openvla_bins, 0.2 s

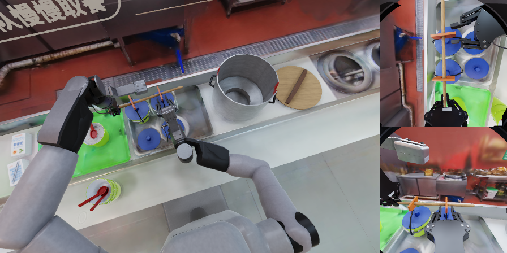R -119 -113 775, -40 -83 38, 92 -37 14, 30. L -308 -79 762, -9 8 99, 35 94 -4, 9. Camera 845, 0 -34 -94

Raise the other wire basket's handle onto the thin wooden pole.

129 130 127 129 128 126 110 128 128 128 128 128 128 0
